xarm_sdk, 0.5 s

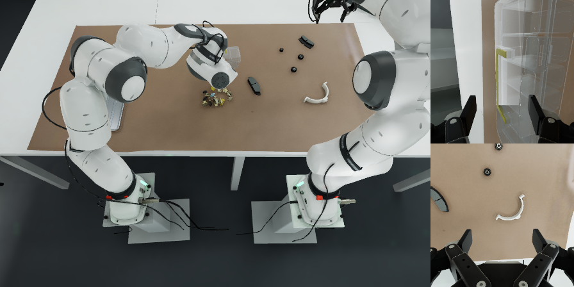R 520 -410 337, -6 -6 -100, -3 -100 6, 87. L 600 20 98, 87 6 -49, -49 -5 -87, 64. Camera -302 3 987, 43 2 -90, 1 -100 -2
right.set_servo_cartesian([519.8, -409.7, 337.1, 176.5, 3.6, -2.1])
right.set_gripper_position(844)
left.set_servo_cartesian([600.4, 20.0, 98.3, -119.2, -0.9, -85.7])
left.set_gripper_position(617)

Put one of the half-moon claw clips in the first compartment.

right.set_gripper_position(850)
left.set_servo_cartesian([628.4, 24.4, 140.8, -122.1, 0.1, -84.8])
left.set_gripper_position(544)
